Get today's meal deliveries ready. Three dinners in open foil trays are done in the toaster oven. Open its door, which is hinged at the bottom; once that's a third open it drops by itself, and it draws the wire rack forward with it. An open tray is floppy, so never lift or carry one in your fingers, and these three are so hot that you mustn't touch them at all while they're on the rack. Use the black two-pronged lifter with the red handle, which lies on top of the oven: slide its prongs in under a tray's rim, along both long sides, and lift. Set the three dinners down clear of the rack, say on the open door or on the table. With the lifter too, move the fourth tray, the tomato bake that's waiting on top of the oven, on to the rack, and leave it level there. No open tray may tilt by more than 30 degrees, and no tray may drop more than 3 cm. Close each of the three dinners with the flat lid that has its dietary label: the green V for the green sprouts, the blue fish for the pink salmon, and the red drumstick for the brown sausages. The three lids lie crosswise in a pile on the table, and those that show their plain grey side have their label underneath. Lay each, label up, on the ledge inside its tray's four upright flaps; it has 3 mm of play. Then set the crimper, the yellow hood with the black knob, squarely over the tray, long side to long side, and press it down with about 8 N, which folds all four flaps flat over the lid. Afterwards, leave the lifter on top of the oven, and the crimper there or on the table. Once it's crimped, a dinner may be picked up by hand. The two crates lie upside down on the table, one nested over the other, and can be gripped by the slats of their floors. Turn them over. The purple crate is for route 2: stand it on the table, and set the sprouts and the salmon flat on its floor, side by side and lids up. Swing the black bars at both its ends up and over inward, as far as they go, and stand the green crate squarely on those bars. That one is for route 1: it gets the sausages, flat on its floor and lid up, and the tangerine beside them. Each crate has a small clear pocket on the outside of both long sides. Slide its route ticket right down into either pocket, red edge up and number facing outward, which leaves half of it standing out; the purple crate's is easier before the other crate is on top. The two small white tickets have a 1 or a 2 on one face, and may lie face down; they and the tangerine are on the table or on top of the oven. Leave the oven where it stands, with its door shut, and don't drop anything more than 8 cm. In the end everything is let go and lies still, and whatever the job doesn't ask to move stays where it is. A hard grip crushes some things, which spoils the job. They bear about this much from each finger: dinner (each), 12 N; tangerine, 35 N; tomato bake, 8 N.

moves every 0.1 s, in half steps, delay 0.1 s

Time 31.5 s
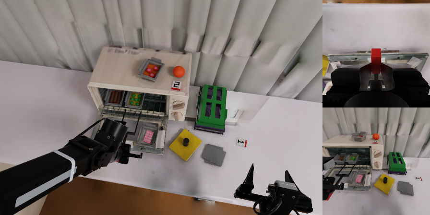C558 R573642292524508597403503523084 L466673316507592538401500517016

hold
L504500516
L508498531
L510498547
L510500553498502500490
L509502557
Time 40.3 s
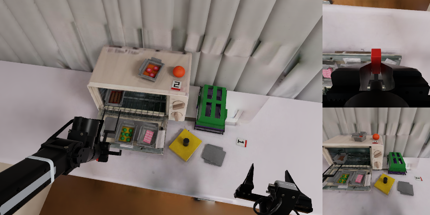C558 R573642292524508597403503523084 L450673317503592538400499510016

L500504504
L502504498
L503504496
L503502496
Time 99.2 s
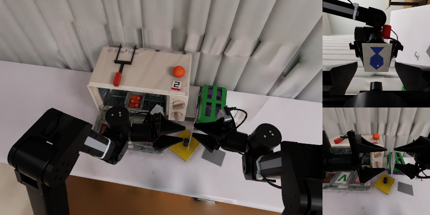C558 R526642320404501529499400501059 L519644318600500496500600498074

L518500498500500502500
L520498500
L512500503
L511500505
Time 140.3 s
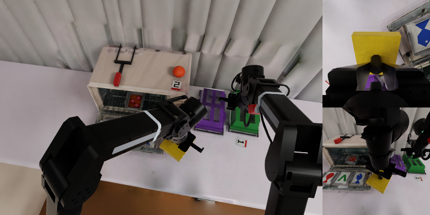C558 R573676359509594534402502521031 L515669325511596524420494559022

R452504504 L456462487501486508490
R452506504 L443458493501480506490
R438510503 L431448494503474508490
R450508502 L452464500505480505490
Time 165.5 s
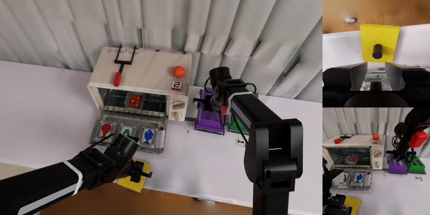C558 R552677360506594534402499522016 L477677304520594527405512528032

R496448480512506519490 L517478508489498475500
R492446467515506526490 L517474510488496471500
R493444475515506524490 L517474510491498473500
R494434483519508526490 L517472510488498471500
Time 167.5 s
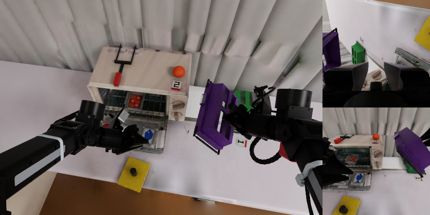C558 R545631322448567553432430521016 L490654317581557513443582497030

R458452465506484534490 L518464518490494467500
R450458468503486538490 L521456522487492461500
R440462483501488544490 L521450524487492455500
R437466497501490546490 L521450526485492456500
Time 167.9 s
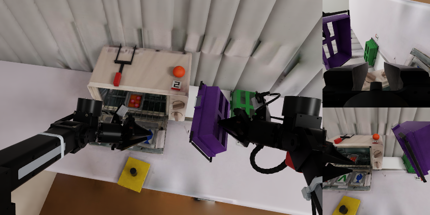C558 R539626316434556550445419518016 L493649320590542514459591489030

R436474506500492546490 L521450526487492455500
R437474510500494546490 L519448526487492455500
R437474512500494546490 L517454520490496463500
R443472511499494544490 L514460514492498471500
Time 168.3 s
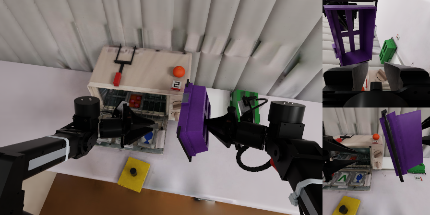C558 R527625317419536546472407522016 L497640325597517518488597477030

R459472507504494532490 L509476505496500482500
R466472506505494526490 L504486500499500492500
R468476504505494524490 L502494496
R470480502503494522490 L500498496
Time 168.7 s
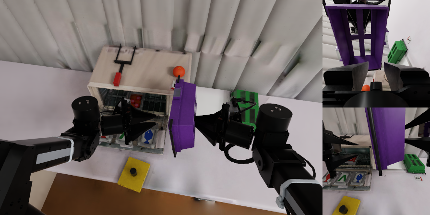C558 R522624319414523545487404524016 L498637327598510519495596474030

R474478501504494518490
R480478500506496513490
R482480500506496513490
R482482500506496513490
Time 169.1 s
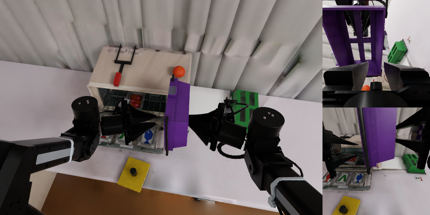C558 R518623319411515544497404526016 L498637326598510519495597474030

R482484500506496513490
R484482502505498511490
R490482501507498505490
R494484501508498501490
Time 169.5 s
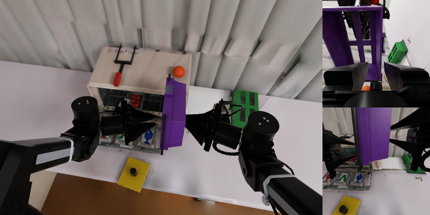C558 R515623320410509543504404528016 L498637326598510519495597475030

R498488498508498501490
R498486498508498501490
R498486498508498499490
R498488498506498499490
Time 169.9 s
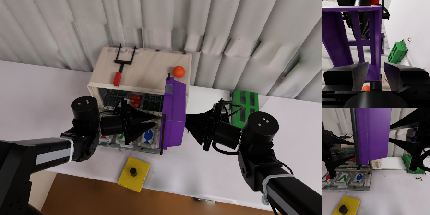C558 R515623320410508543505404527016 L498637326598510519495597475030

R498490500
R498492500
R498494500
hold
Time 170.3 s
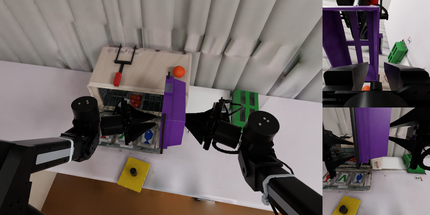C558 R515622320410507543504403526016 L498637326598510519495597475030

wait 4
L515504504
L525506507498502498500
L529504509
L519502508
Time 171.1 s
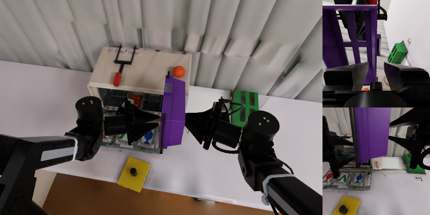C558 R515621320410507543504403525016 L501638326598509517495597475030

L517500508
L517500508
L517500506
L517502506
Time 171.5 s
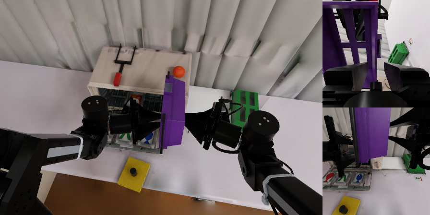C558 R515621320410507543504403525016 L504638327598509517495597475030

L517502506
L513500507
L507500505498498500492
L502500504498498500492
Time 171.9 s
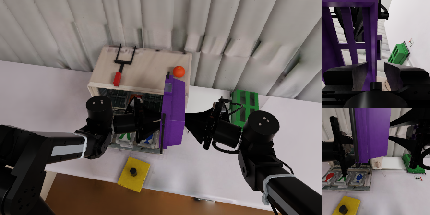C558 R515621320410507543504403525016 L507639328598509517495597475029

L502500502498500500484
L502500502498500500485
L502502502498500500488
L502502500498500500492
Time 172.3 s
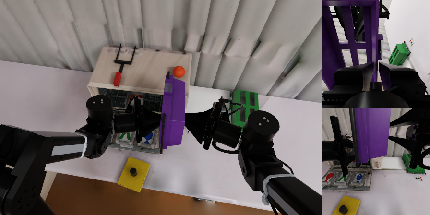C558 R515621320410507543504403525016 L507638328598509517495597475008

L502502500498500500494
L502502500498498500495
L502502500498498500495
hold
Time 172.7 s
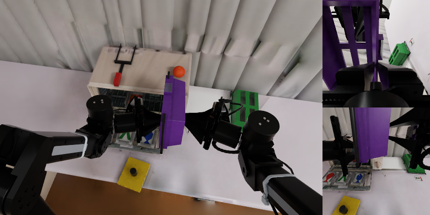C558 R515621320410507543504403525016 L507638328598509517496597475006

hold
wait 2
R500498500502500500515
R500498500502500500515
R500500500500500500512
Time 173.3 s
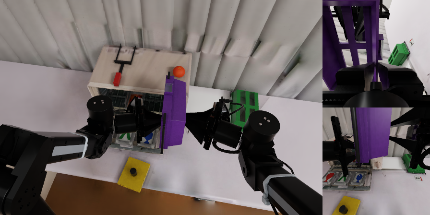C558 R515621320410507543504403524023 L507639328598510518495596473006

R500504500 L498496502
R500504500 L498496502
R500504500 L498496502
R500504500 L498494502
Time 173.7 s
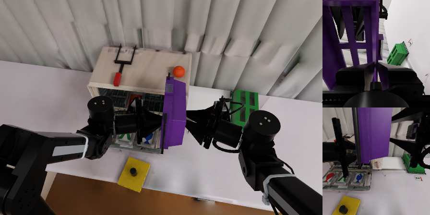C558 R515621320410507543504403524030 L507639328598510518495596472006

R521504489 L502498498507504505494
R542504481500500496500 L505504495507506511494
R559512475502498482500 L511514489511510523494
R563520474504496469500 L514522486514512533494
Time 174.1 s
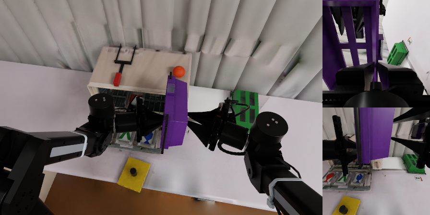C558 R520620318410508543502403523030 L508639328598514516490597477006

R555528475503494461500 L516526484514514537494
R548536476503494457500 L516530482515514539494
R546538476505494455500 L514532480515514539494
R548538476505494455500 L514528480517514538494
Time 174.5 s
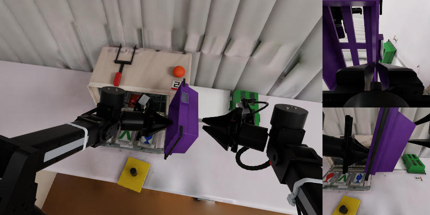C558 R530623315413528542478404519030 L511643326593534511467594487006

R550538478505494455500 L514526482517514538494
R550534478505494455500 L514524482517514538494
R550532478507494455500 L512524482516514536494
R550530480507494455500 L512526482516514536494
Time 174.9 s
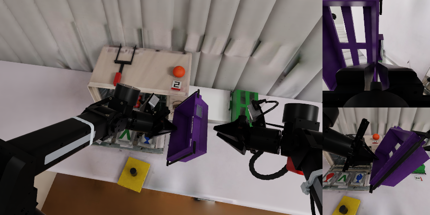C558 R539629311423549541452413514030 L514648324583555508445584502006

R550530480507494455500 L512526484515514539494
R552526482507494455500 L512524484515514539494
R552526482505496455500 L512524484515514539494
R552526482505496455500 L510526485514514537494
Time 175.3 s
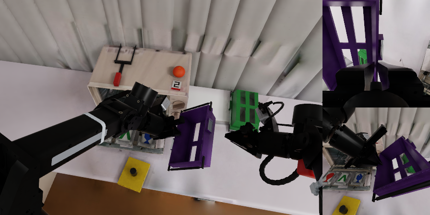C558 R548634308438567541429430508030 L516652321569572508428567516006

R552526482505496455500 L510528487514514537494
R552526482505496457500 L511530491515512539494
R552528482505496457500 L512536499515512539494
R554528481505496457500 L511540505515512539494
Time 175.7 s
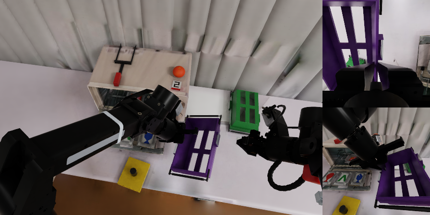C558 R557638306458580544412452503030 L519657320551585511416546529006

R554524483505496455500 L510550515517512538494
R555524485505496455500 L513556521517512538494
R555524485507496457500 L513562529517512538494
R553524486507496459500 L514562531515512539494
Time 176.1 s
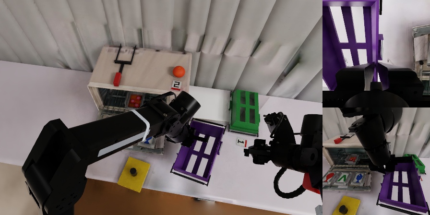C558 R567642303480586547402479498030 L523666324531593517411522541006

R535514490503498473500 L504540520509506525494
R522510495502498482500 L499536508506504515494
R515508494501500488500 L499538508505502511494
R515508494501500490500 L503542508505502511494
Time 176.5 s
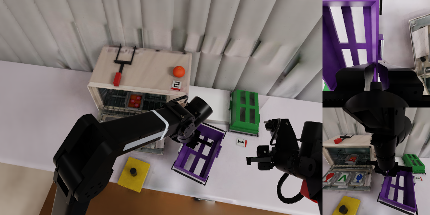C558 R573644301494587549400496496030 L524675327519596522411507546006

R513508494501500492500 L503534506503502510494
R509508495499500494500 L503520506503502506494
R505506495 L500518504
R504504498 L500518502
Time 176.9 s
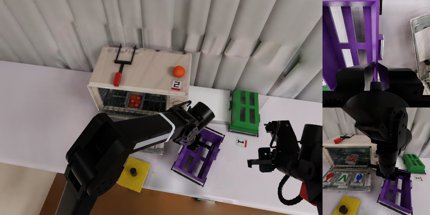C558 R575645301498587550400501495030 L525681328515596523412502548006

R502504498 L498520500
R502504496 L496520498
R502504496 L496518498
R502504498 L496518500
